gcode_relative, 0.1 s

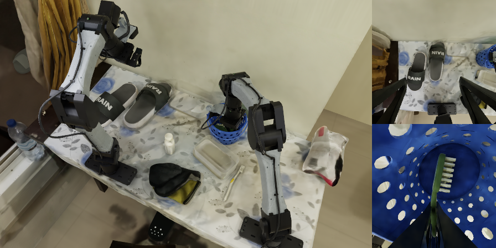R 324 -53 58, -13 -10 -99, 98 -13 -12, 8. L 279 359 314, 48 1 -88, 0 -100 -1, 98. Camera -389 -185 1028, 55 25 -80, 42 -91 0

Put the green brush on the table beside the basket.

T1 G91 G1 X-0.1 Y0.6 Z-0.3 A0.2 B0.0 C0.0 S0.0
